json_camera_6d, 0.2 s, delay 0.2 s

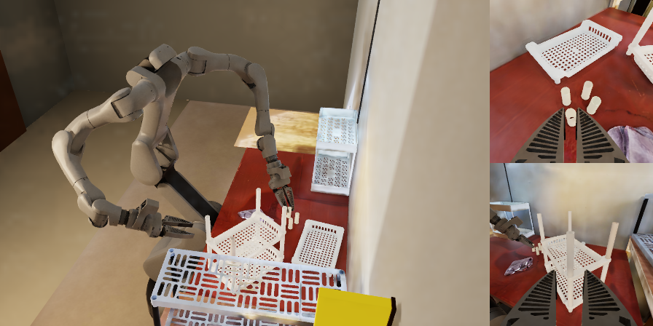R -212 258 1659, 91 24 35, 16 55 -82, 50. L 212 219 2061, 33 94 -1, -86 29 -42, 20. Camera 1398, 0 -83 -56
{"right": {"position": [-0.212, 0.258, 1.659], "rotation": [0.388, -0.797, -0.463, 0.163, 0.554, -0.816], "gripper": 0.050}, "left": {"position": [0.212, 0.219, 2.061], "rotation": [0.392, -0.148, -0.908, -0.859, 0.294, -0.418], "gripper": 0.020}}

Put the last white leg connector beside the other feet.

{"right": {"position": [-0.212, 0.258, 1.659], "rotation": [0.389, -0.796, -0.463, 0.164, 0.555, -0.816], "gripper": 0.050}, "left": {"position": [0.214, 0.229, 2.061], "rotation": [0.396, -0.157, -0.905, -0.856, 0.292, -0.426], "gripper": 0.008}}
